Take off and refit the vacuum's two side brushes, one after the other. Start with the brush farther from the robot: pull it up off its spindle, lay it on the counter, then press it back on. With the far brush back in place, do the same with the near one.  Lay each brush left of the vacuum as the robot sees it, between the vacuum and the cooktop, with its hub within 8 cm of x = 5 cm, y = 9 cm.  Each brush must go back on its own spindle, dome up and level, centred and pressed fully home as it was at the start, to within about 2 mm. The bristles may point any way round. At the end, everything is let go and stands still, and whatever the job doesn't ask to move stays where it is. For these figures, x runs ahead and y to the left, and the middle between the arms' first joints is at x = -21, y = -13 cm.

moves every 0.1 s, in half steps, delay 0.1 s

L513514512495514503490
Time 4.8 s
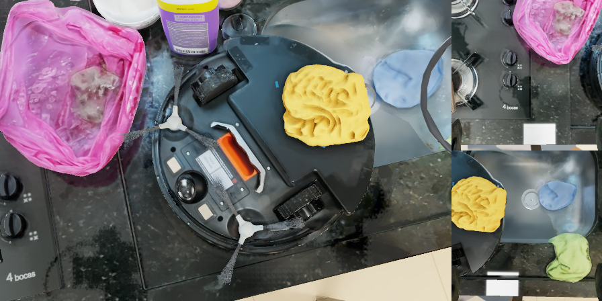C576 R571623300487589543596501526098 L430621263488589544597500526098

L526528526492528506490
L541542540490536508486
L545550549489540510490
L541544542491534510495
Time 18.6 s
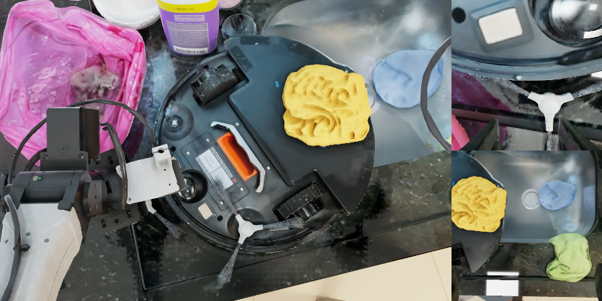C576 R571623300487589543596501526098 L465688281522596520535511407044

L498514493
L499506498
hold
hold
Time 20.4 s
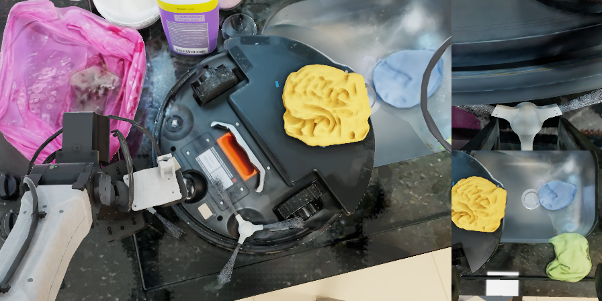C576 R571623300487589543596501526098 L465698277522597506535498406044

hold
hold
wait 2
L495500503
L495500503
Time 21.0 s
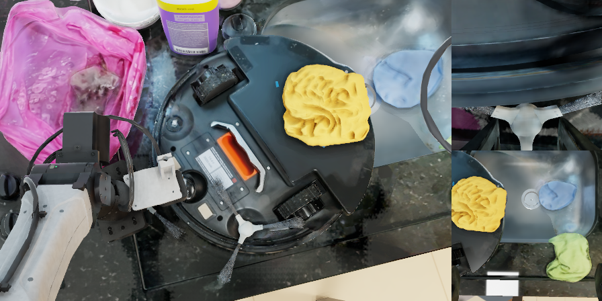C576 R571623300487589543596501526098 L465698277522597506536498407044

L495500503
L497500503
L497500503
L497498503
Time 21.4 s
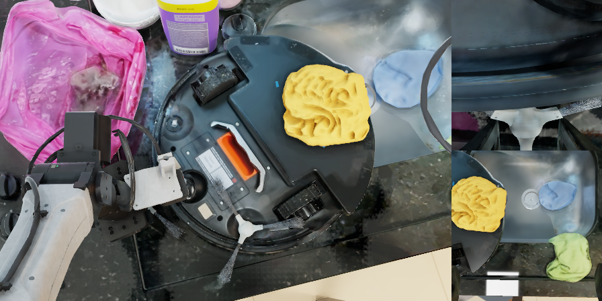C576 R571623300487589543596501526098 L465699277522597506536497407044

L495498503
L497498503
L497498503
L497498503502502501488
L497498503502502501488
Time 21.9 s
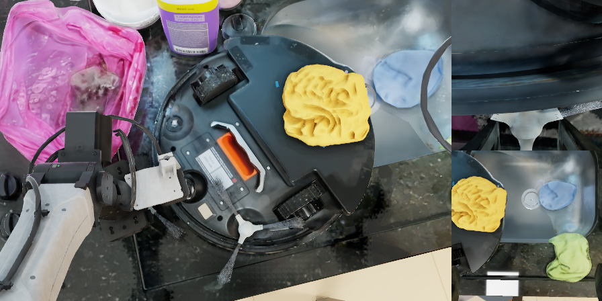C576 R571623300487589543596501526098 L465699278521598506536498407038

L500498500500502500494
hold
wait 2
L501498502501500498493
L501498502501500498493
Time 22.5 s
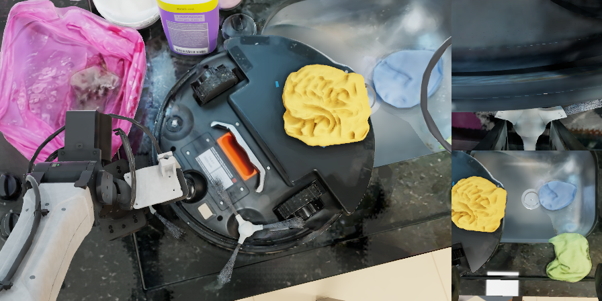C576 R571623300487589543596501526098 L464699278520598506536499407029

hold
hold
hold
hold
L502500499501500498492
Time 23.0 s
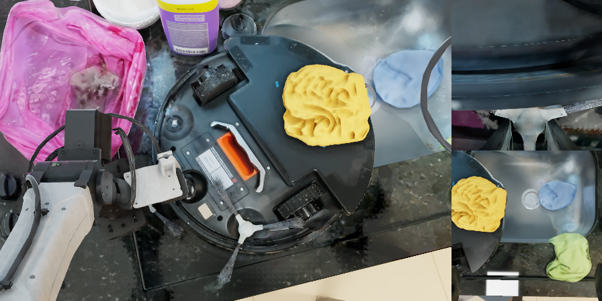C576 R571623300487589543596501526098 L464699278520598507536499407026

L502500499501500498492
hold
hold
hold
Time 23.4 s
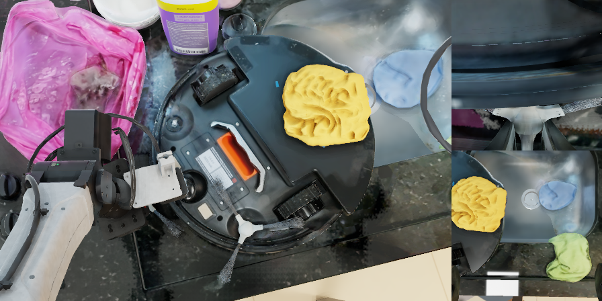C576 R571623300487589543596501526098 L464699278520598507536499407022

L502500499501500498478
L501498498
L501498496
hold
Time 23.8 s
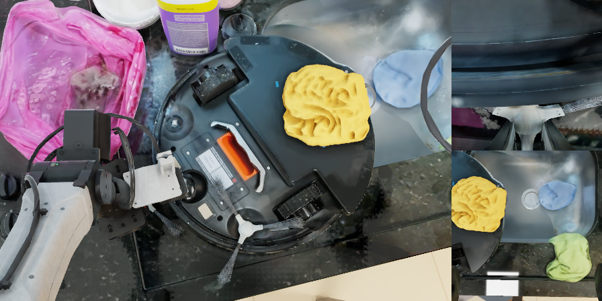C576 R571623300487589543596501526098 L464699278521598507537499407022

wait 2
L499488502504500499490
L498476508508500500490
L496460514515500500490
L494444521521502499490
L484430500515500498490
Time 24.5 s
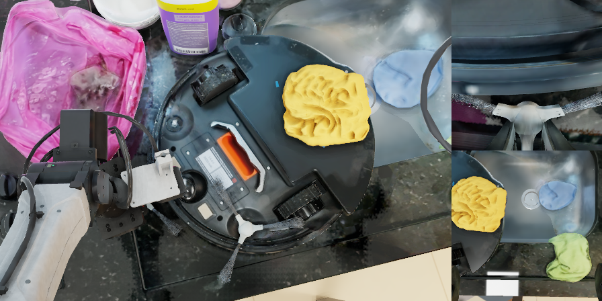C576 R571623300487589543596501526098 L463695279521597511537503407022

L476422475507500496490
L466440458505500495490
L463462453507502496490
L467486446
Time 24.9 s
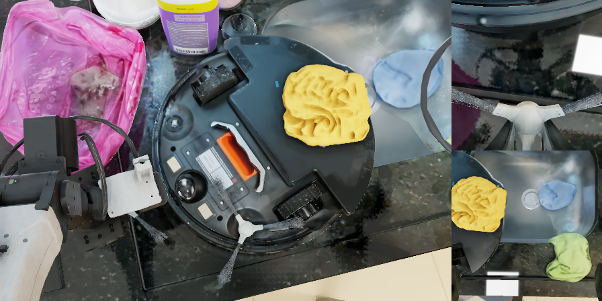C576 R571623300487589543596501526098 L457686273522597513540503408022

L471504438497504495490
L477508448497504495490
L481510456499504496490
L490506468501506496490
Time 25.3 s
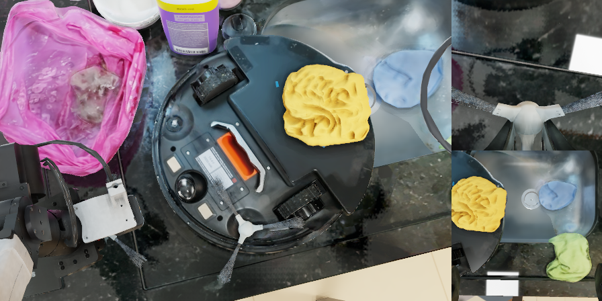C576 R571623300487589543596501526098 L451688264524597510541499409022

L497510479501506496490
L504514486
L505518489499502498490
L505518491
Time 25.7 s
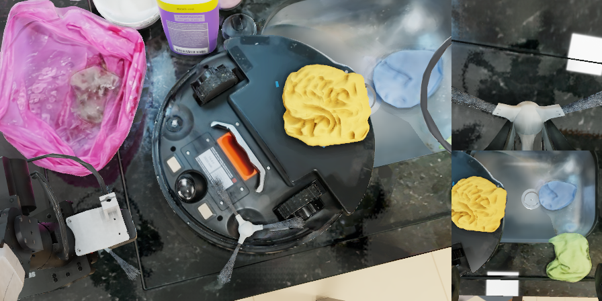C576 R571623300487589543596501526098 L450690261525596508539498408022

L503518495
L504522493
L504526493497500495490
L505526491497500495490
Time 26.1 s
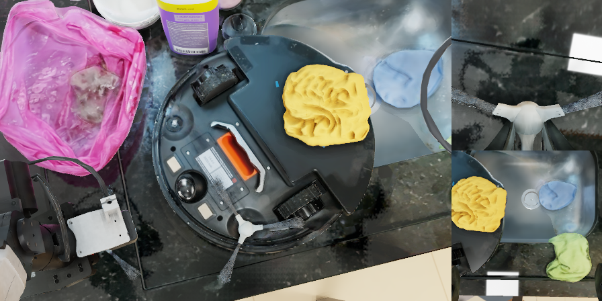C576 R571623300487589543596501526098 L450692261525596509540499408022

L506520491
L508512494
L507508496
L507508496
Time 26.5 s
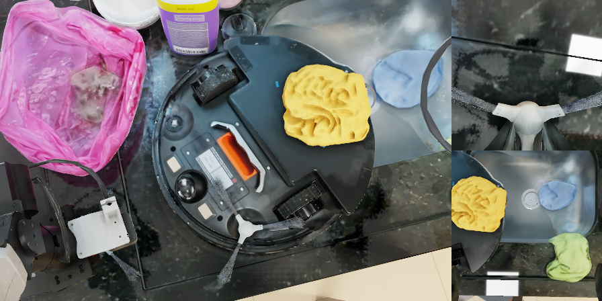C576 R571623300487589543596501526098 L450693261525596509540498408022

L507508496
L507508496
L505506495
L505504497
hold
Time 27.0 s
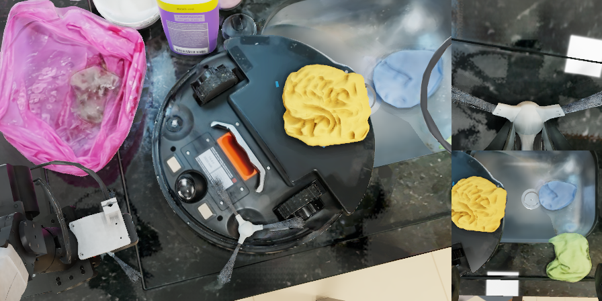C576 R571623300487589543596501526098 L450694260526596508540497408022

hold
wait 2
L499498502500500500533
L499496502502500501533
L497480510508500502524
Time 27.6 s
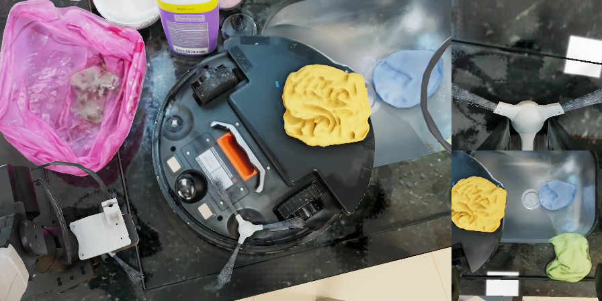C576 R571623300487589543596501526098 L450694260527596508540497408052

L496466515515500504500
L496454522519500513500
L497444526520502524500
L496450522515500531500
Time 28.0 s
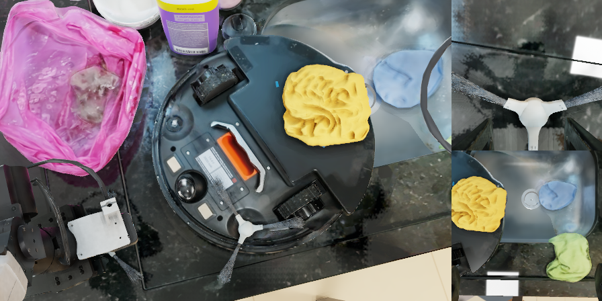C576 R571623300487589543596501526098 L451690262523596514538504408053

L491458518509496536500
L486468515503492536500
L484474512498490537500
L481476516501490529500
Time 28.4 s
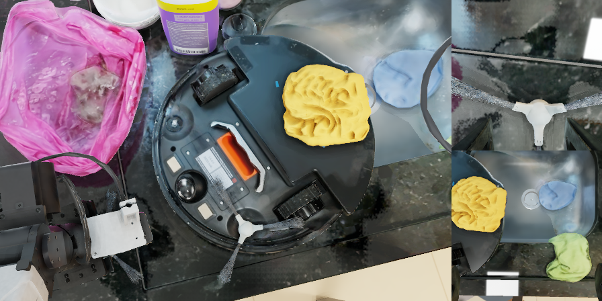C576 R571623300487589543596501526098 L453688263510599514534509407053

L480474520505490520500
L480474520507490514500
L485474519506492510500
L489474520506494508500
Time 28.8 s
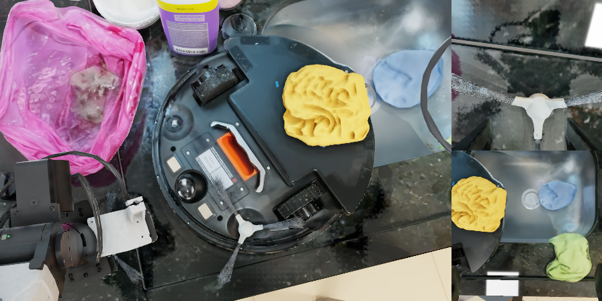C576 R571623300487589543596501526098 L451688263504599512536510407053

L490474520508496508500
L491480516507498506500
L494486509505498503500
L497490505
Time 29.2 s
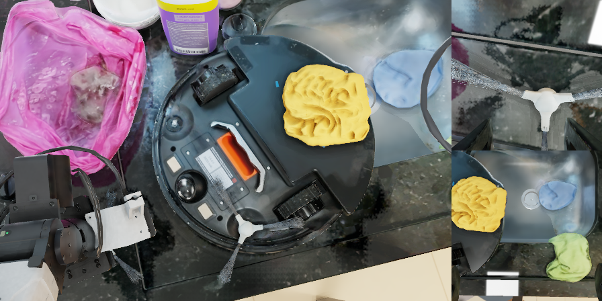C576 R571623300487589543596501526098 L450686264501599514537513408053

L499494502
hold
hold
hold
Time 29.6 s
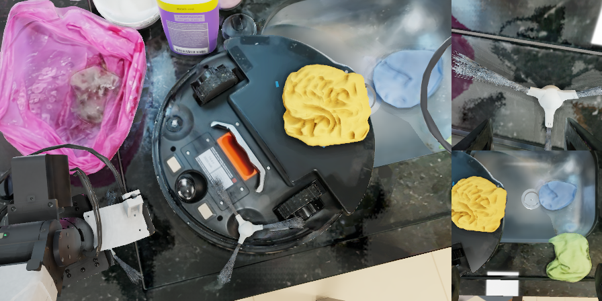C576 R571623300487589543596501526098 L450685265500599515538514408053

L503514495492500500500
L507528489485502500500
L507532489484502500500
L504536485482500499500
L502534486484500500500
L501532490485500500500
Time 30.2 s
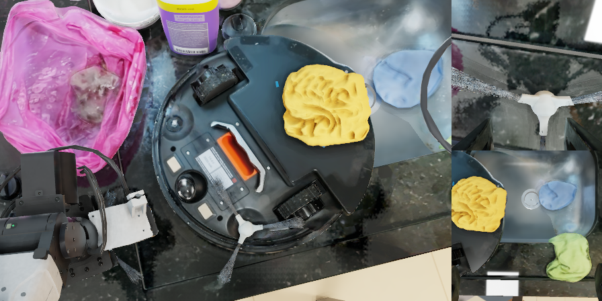C576 R571623300487589543596501526098 L451688263500600509537508408053

L501530490485500500500
L501526490487500501500
L501526490487500501500
L501526488487500501500
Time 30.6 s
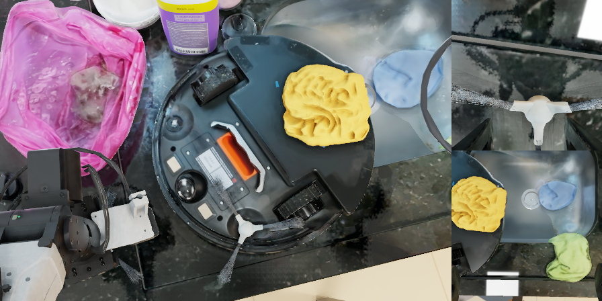C576 R571623300487589543596501526098 L451691263500600504537504407053

L501526488487502501500
L501520490490502499500
L502516492492502500500
L502514494494500500500
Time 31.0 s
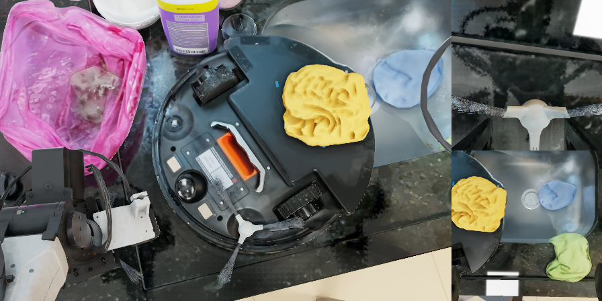C576 R571623300487589543596501526098 L451692262500600502537502407053

L502514494494500500500
L502514494494500500500
L502514494494502500500
L502510494
L501506496
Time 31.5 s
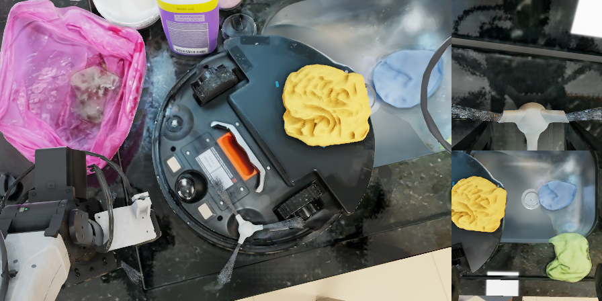C576 R571623300487589543596501526098 L451694261499600499537500407053

hold
hold
hold
L501502498498500499479
L501504498498500499479
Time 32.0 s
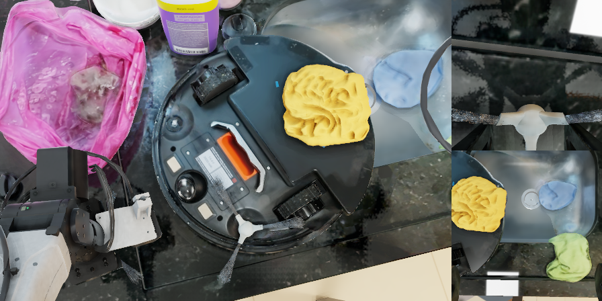C576 R571623300487589543596501526098 L451694261499600499537499407043

L500502500500500500483
L500500500500500500492
L500500500500500500489
L500500500500500500492
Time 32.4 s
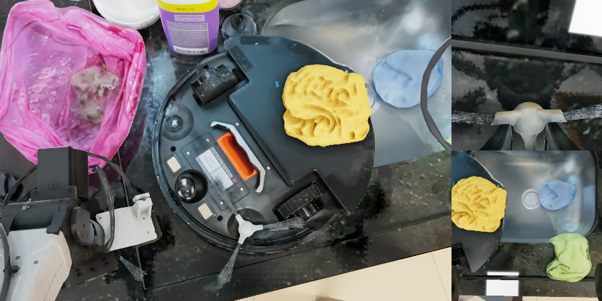C576 R571623300487589543596501526098 L451694261499600498537499407023

L500500500500500500477
L500498500500500500478
L500498500500500500479
hold
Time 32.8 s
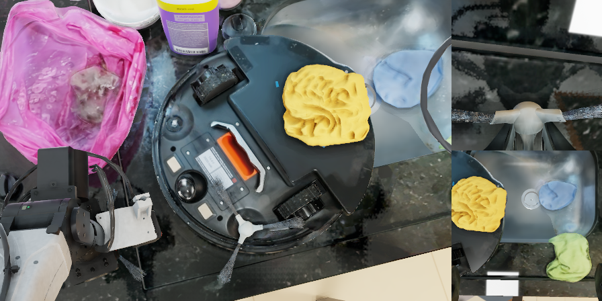C576 R571623300487589543596501526098 L451694261499600498537499407022

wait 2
L500484508509500498490
L500470515515500498490
L502438515515500498490
L504410516511500499490
L518392540511498499490
L532388566513498497490
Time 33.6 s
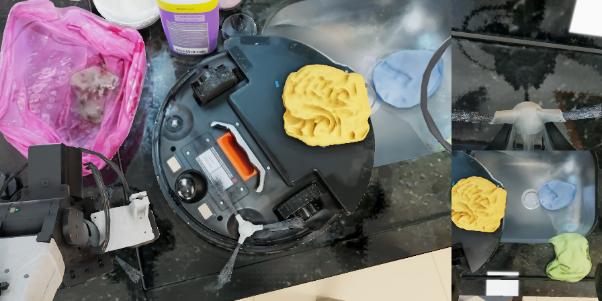C576 R571623300487589543596501526098 L452683262499600500536500407022

L543416578511496497490
L543450578507492498490
L545478572501490496490
L529490545499492498490
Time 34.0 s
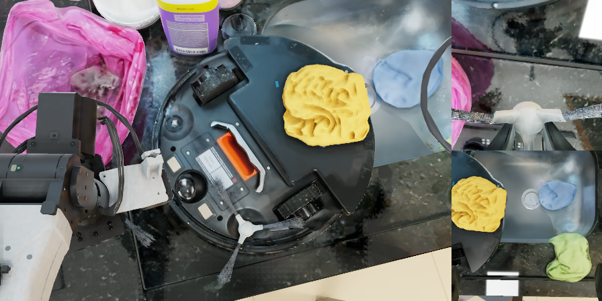C576 R571623300487589543596501526098 L459672275499600505536504407022

L530490549501492496490
L535492557501492496490
L543492573501492496490
L530496549501494496490
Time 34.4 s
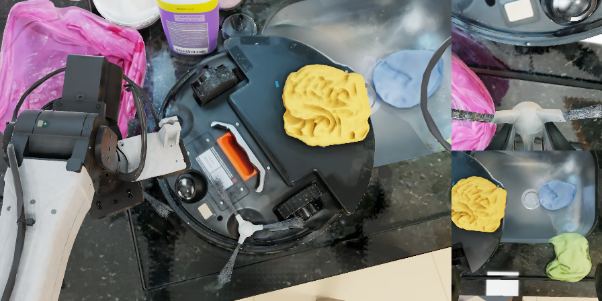C576 R571623300487589543596501526098 L464670285500600505538505407022

L530498549503494497490
L536496559507494496490
L544498570508494494490
L541506565505492495490
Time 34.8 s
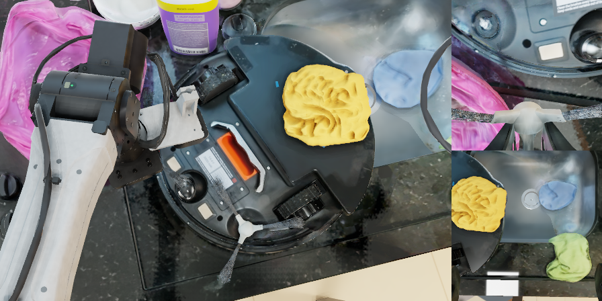C576 R571623300487589543596501526098 L470669294500600508539507408022

L535508557503492495490
L531508548501494496490
L522506533499494496490
L516512525497494497490
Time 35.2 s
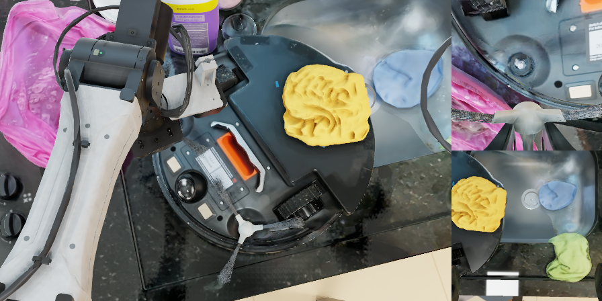C576 R571623300487589543596501526098 L474670303501599510541509409022

L512518518495494497490
L512522516495496497490
L511522511494496498490
L512518509
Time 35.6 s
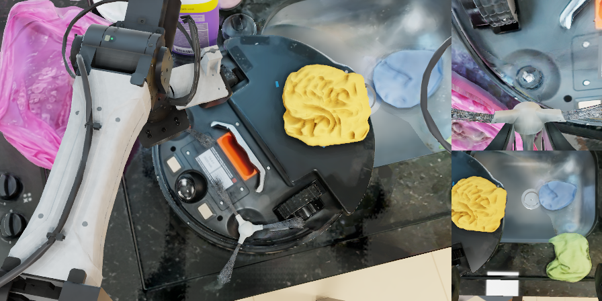C576 R571623300487589543596501526098 L475673306501600508543507410022

L511518507497498497490
L505520503494498498490
L503520503494498498490
L503516503
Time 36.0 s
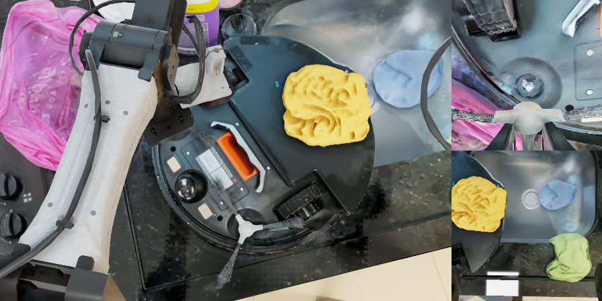C576 R571623300487589543596501526098 L476675306500600506543505410022

L503510503
L504506501
L504504501
L504504501
L503506503
L503504503
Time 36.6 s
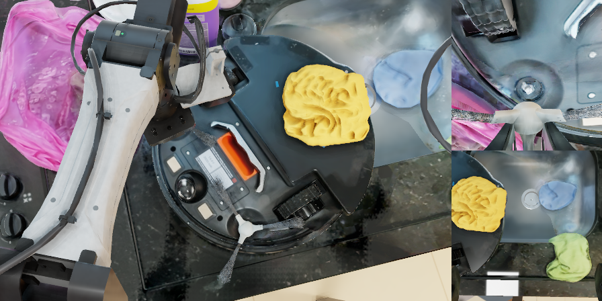C576 R571623300487589543596501526098 L476676306500600505543505410022

L502504501
hold
hold
hold
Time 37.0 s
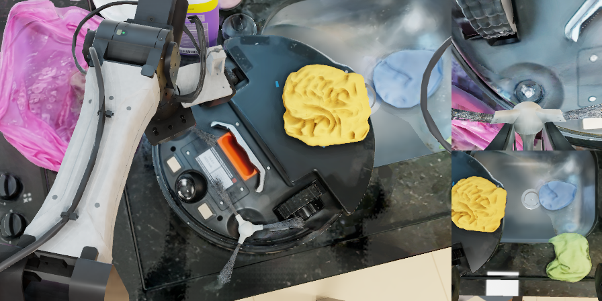C576 R571623300487589543596501526098 L477676306501600505543504410022

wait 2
L500510500498500501490
L501520498495500503490
L499528496493500502490
L499528496493500502490
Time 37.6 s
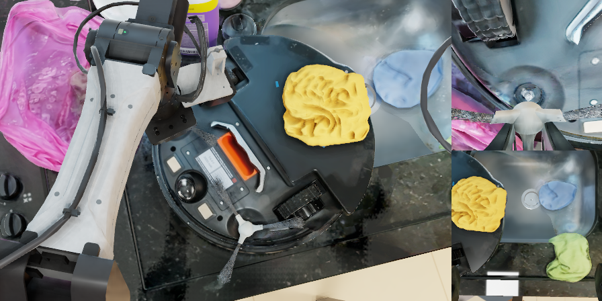C576 R571623300487589543596501526098 L477679306501600503544502410022

L499522496493500502490
L500520494493500502490
L499520496
L500518494495500503490
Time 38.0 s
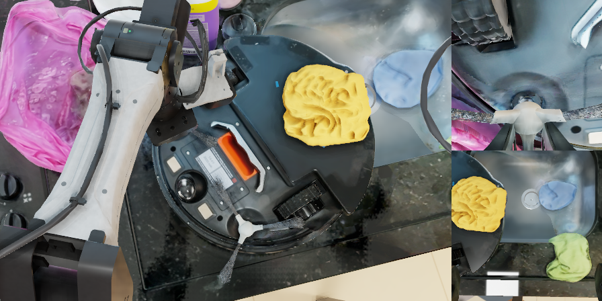C576 R571623300487589543596501526098 L477681306500600501544501410022

L498522491493502502490
L498526491491502502490
L498524491493502502490
L500522492493502502490
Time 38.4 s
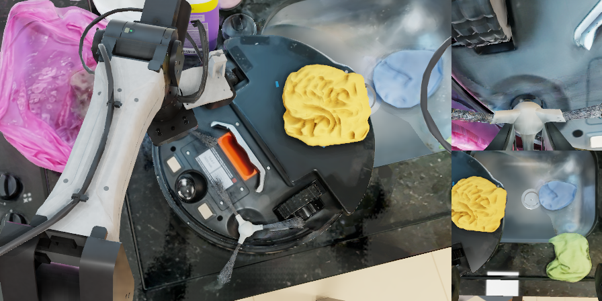C576 R571623300487589543596501526098 L477682306500600500544500410022

L498520491493500502490
L498520491493500502490
L500520492495502503490
L500520492
L498520491493502502490
L499518489493502502490
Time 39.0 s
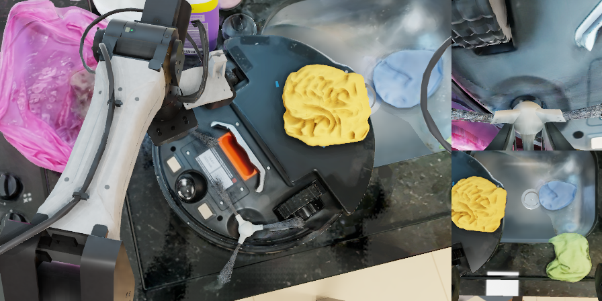C576 R571623300487589543596501526098 L477683306500600499544499410022

L500512494
L498510493
L498510493
L500510492
L500510494
L498510491
L498510491
L498510491
L498510491
L498510491
L500500494499500502490
L499490496502500501490
L500490494502500501515
L500492494502502501515
L500492494502502501512
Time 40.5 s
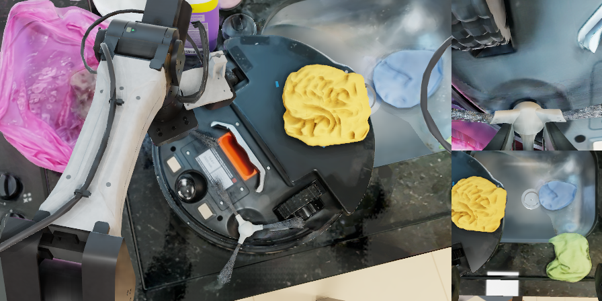C576 R571623300487589543596501526098 L477684306500600498544498410035

L499488496
L499486498
L499486498
L499466502509500498500
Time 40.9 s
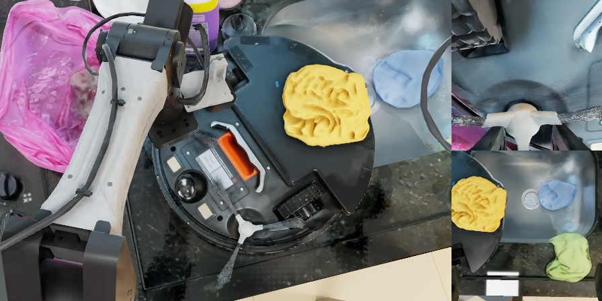C576 R571623300487589543596501526098 L477684305500600497544498410035

L500446506513500497500
L500424508520500495500
L501404511526500495500
L502402509526500495500
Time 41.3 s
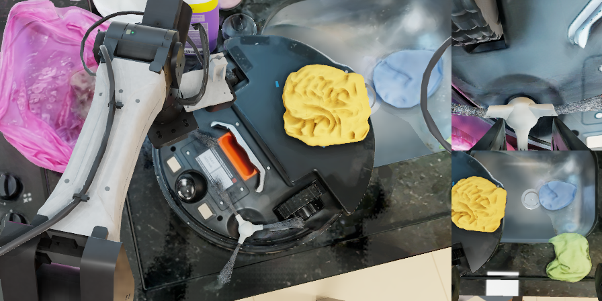C576 R571623300487589543596501526098 L477679306500600502544501410035

L500412506522500494500
L508430494516516496500
L515442481511532499500
L531446463510546501500
